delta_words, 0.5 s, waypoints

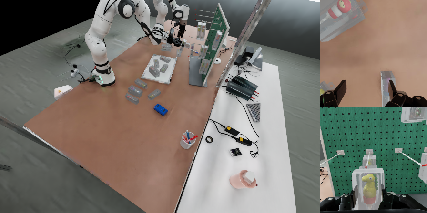R 272 639 1287, 97 19 -17, -17 -1 -99, 46. L 305 772 1706, 0 100 1, 57 -1 82, 76. Camera 876, 4 80 60, 100 -6 0

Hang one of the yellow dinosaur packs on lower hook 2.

R right 6 down 8 away 7 ccw 1 close 40 L right 0 open 1
